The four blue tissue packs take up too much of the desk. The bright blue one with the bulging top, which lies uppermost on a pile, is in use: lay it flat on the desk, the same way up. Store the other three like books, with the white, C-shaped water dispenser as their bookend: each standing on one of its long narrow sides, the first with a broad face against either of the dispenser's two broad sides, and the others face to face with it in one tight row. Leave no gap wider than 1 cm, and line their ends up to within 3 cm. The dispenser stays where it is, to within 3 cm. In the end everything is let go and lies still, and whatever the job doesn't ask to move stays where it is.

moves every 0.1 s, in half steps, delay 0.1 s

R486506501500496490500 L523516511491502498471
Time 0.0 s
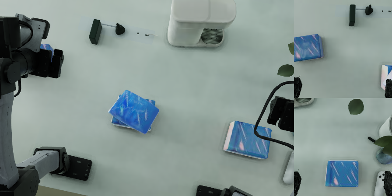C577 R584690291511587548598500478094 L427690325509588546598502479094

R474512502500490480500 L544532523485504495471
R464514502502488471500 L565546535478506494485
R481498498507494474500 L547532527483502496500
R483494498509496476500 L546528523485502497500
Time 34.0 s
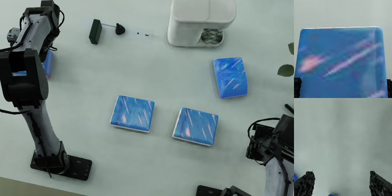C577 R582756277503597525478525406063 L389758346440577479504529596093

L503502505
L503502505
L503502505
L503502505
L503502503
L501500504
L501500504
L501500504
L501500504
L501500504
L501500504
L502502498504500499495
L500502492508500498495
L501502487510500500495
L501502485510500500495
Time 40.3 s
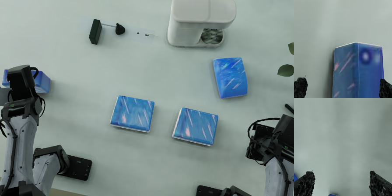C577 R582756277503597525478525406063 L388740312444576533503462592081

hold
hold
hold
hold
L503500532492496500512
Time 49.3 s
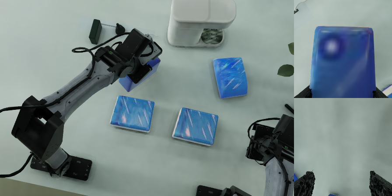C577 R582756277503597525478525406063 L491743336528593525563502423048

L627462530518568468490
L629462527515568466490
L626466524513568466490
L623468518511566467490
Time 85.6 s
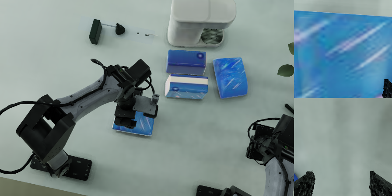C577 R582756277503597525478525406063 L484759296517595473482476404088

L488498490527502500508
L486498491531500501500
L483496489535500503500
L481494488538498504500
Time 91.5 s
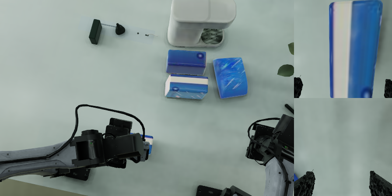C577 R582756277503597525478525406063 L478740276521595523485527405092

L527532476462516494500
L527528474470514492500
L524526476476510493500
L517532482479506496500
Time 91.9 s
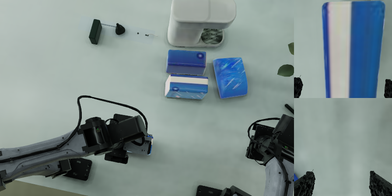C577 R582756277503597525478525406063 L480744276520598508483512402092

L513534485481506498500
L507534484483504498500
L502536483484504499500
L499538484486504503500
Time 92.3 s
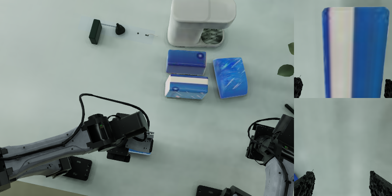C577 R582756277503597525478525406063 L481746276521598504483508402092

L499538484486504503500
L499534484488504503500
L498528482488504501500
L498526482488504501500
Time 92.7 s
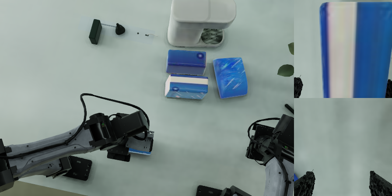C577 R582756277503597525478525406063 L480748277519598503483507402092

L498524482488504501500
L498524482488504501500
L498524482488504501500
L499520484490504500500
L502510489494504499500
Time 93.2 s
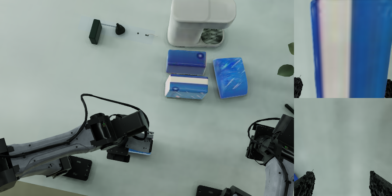C577 R582756277503597525478525406063 L480750275519598500483503402092

L505504495
hold
hold
hold
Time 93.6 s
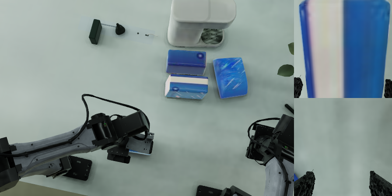C577 R582756277503597525478525406063 L481751274520598498481501402092

hold
hold
L498500500500500500460
L498500500500500500460
L498500500500500500460
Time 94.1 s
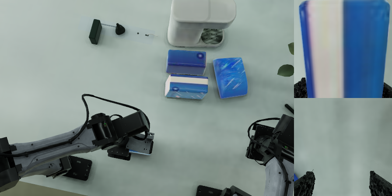C577 R582756277503597525478525406063 L481751274520598497481501402065

L498500500500498502460
L498500500500498502460
L498500500500498500460
L498500500500498500460
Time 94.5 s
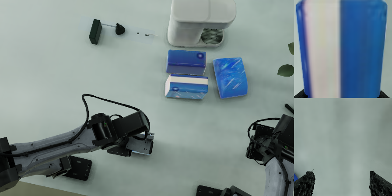C577 R582756277503597525478525406063 L481751274520598497481501402049

hold
L494486499500498502490
L491474498499498504490
L515458511
L538444523500496502490
L565444535502494498490
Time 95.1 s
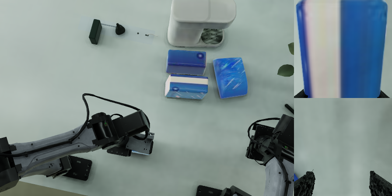C577 R582756277503597525478525406063 L480750274518598497481500402049

L574454541502492498490
L568462540500492500490
L569468542500492502490
L571470544500492500490
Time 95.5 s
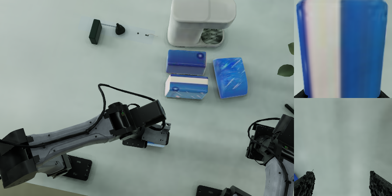C577 R582756277503597525478525406063 L494744281520598498483501401049

L575474543500492500490
L573480546500490500490
L574484547500490502490
L574488547500490502490
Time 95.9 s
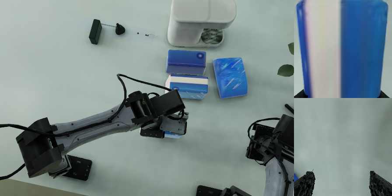C577 R582756277503597525478525406063 L506743288520598498486501401049

L574494549502492500490
L570498548502492500490
L561500544502492500490
L542496534502494502490
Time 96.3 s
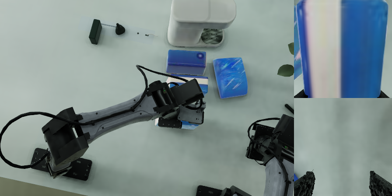C577 R582756277503597525478525406063 L519744295521598499489501401049

L533498528
L528500525502494502490
L528502525
L525504523
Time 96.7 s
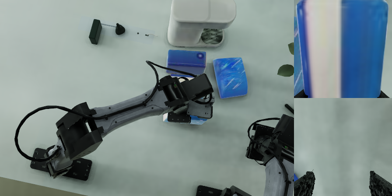C577 R582756277503597525478525406063 L524746298521598499490501400049

L521498522
L514498517
L507500513
L506504511
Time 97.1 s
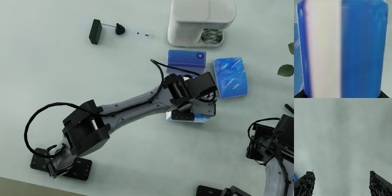C577 R582756277503597525478525406063 L527748300520598499491501400049

L504510511
L504516509
L504516511
L504514511
L506510511
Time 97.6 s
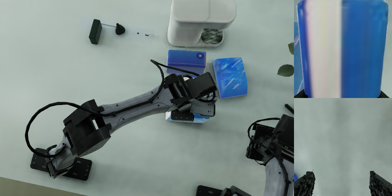C577 R582756277503597525478525406063 L527750300520598498491500400049

L506506511
L506506511
L506506511
L506506509
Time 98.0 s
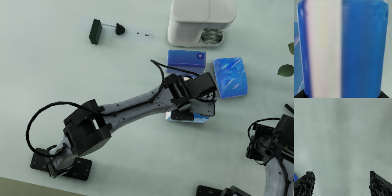C577 R582756277503597525478525406063 L527750300520598499491500400049

L504504507
L503500503
hold
hold
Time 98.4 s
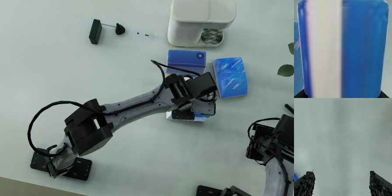C577 R582756277503597525478525406063 L527751302520598500493502400049

hold
hold
L502498500500500500517
L502498500500500500517
L502498500500500500515
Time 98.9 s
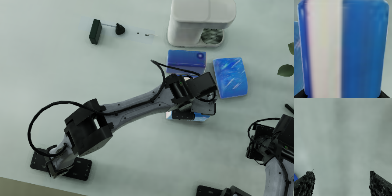C577 R582756277503597525478525406063 L527751302520598500493502400057

hold
hold
hold
L487474497497500503500
L472452492495498507500
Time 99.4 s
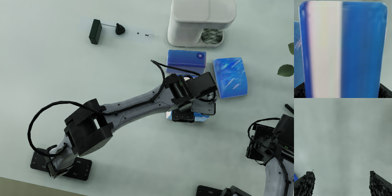C577 R582756277503597525478525406063 L528751302520598500493502400064

L479426498502488500500
L484408501509478494500
L485408487516466488500
L485406470520458481500
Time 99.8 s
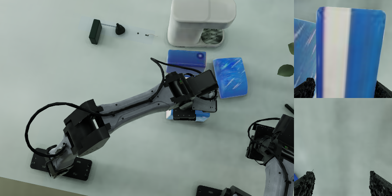C577 R582756277503597525478525406063 L527746303520598503500503400064

L482422453522454479500
L481448443520452479500
L487464452520450477500
L490470463519446475500
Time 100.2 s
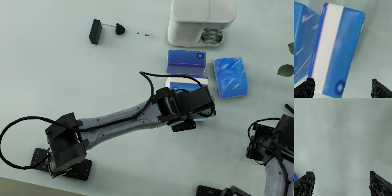C577 R582756277503597525478525406063 L524737295524596516520511403064

L492470473517444474500
L495468477516444470500
L496472480516444470500
L492476481514444470500
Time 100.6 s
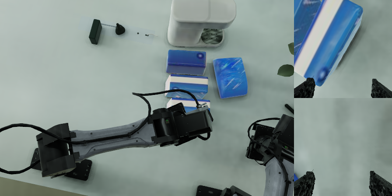C577 R582756277503597525478525406063 L522737289525593527541515410064

L494480483513442473500
L493484485511442473500
L494488489511442473500
L492500491509442477500
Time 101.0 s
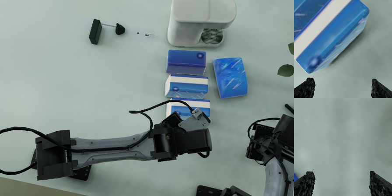C577 R582756277503597525478525406063 L522738285525589539566514426064

L492510493510442479500
L495522495511442483500
L498536498512442487500
L499536504512444487500
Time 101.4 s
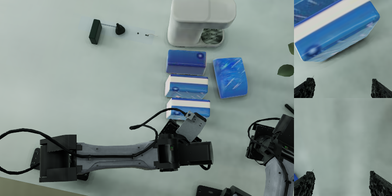C577 R582756277503597525478525406063 L522740282521585547585508447064

L504530511514444487500
L508524517515446484500
L511530524517448486500
L506536527518452490500
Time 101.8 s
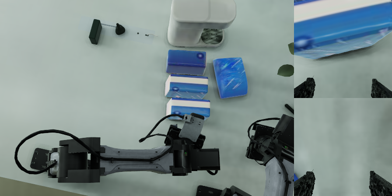C577 R582756277503597525478525406063 L525747283515583554595503469064

L508540535517464494500
L509540541516474499500
L503526559515486501500
L502514575513492501500
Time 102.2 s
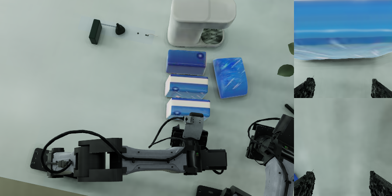C577 R582756277503597525478525406063 L528756285508580559599499488064

L499500590511496502500
L500496592511500504500
L499496590510504506500
L501496588508504509500
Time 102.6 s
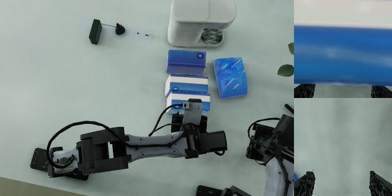C577 R582756277503597525478525406063 L529758297505579561600498494064

L501496563508504507500
L504496556507504505500
L504496548505506505500
L505496550505504505500
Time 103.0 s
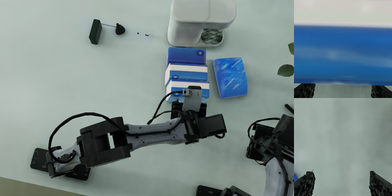C577 R582756277503597525478525406063 L528758308504578562600499494064

L504496546505502503500
L501496541505502503500
L501496534505502503500
L503496532
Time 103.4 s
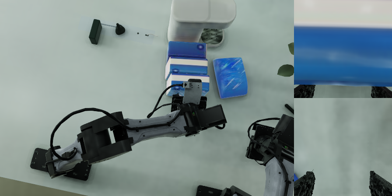C577 R582756277503597525478525406063 L529758314504578562600500494064

L503496532
L503496532
L501496533
L501496533
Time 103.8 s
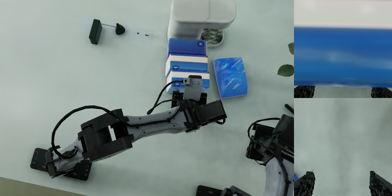C577 R582756277503597525478525406063 L529758317504578562600500494064

L502496526
L502496520
L501496516
L501496514
